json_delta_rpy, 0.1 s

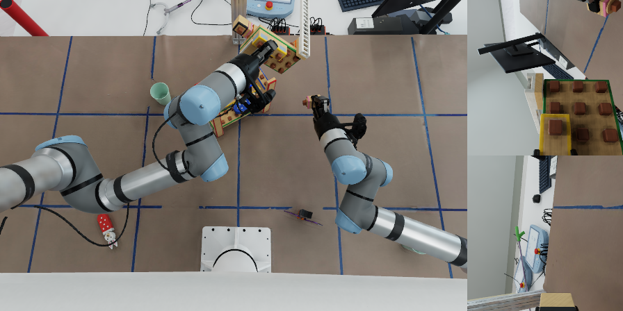R 537 -263 253, 86 10 -50, -49 -11 -86, 32. L 595 -90 460, 73 -54 -41, -8 53 -84, 32. Camera 143 -10 1103, 24 2 -97, 1 -100 -2

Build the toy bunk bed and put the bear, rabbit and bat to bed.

{"right": {"position": {"x": 13.4, "y": 5.3, "z": 11.9}, "rotation": {"roll": 6.5, "pitch": -3.6, "yaw": -3.8}, "grip": 0.00}, "left": {"grip": 0.00}}
